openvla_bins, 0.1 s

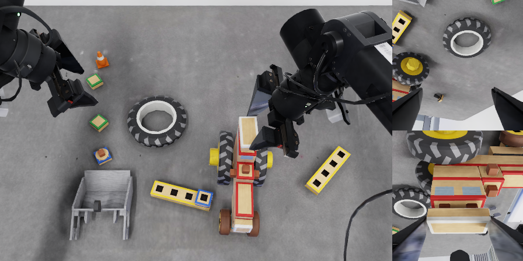R 99 0 606, -46 48 75, -2 84 -55, 63. L -187 -77 585, 45 24 86, -46 -76 46, 74. Camera 716, 1 -51 -86

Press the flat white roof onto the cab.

128 128 128 128 128 128 63 128 128 128 128 128 128 217
